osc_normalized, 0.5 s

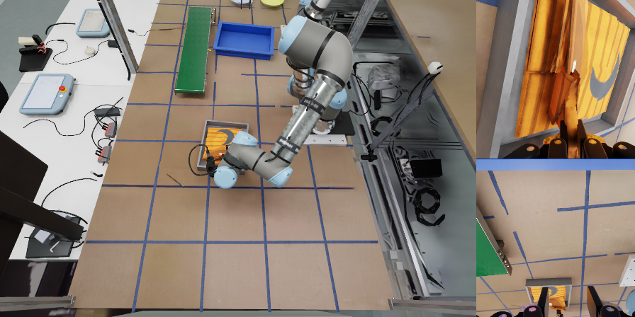R 394 -132 330, 0 62 -79, -100 6 5, 40. L 451 604 80, -7 -70 -71, 20 -71 67, 12. Camera 469 1155 1027, -4 -49 -87, -100 1 4

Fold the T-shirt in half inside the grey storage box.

[0.000, 0.000, 0.000, 0.000, 0.000, 0.000, 0.11, 0.021, 0.087, 0.179, 0.090, -0.026, -0.029, 0.11]
